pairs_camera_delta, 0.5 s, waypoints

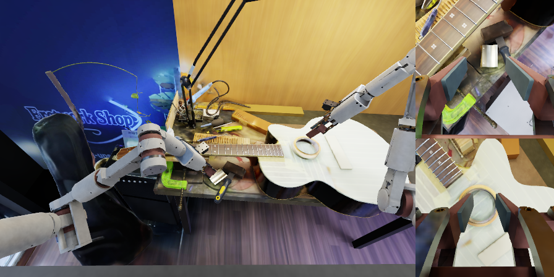R 364 -26 682, -26 46 85, 65 -57 51, 33. L -1 93 677, 38 33 87, 64 59 -50, 56. Base. Head 0 48. Camera 696, 0 -67 -75

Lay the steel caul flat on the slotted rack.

R: position x=+0 y=+0 z=+0 rotation rx=+0.0 ry=-0.1 rz=-0.1 grip=+1 | L: position x=-4 y=+62 z=+48 rotation rx=+6.4 ry=+7.0 rz=-5.9 grip=+2 | base forward=+0 left=+0 turn_left=+0.2 | head pan=+0.0 tilt=-0.1
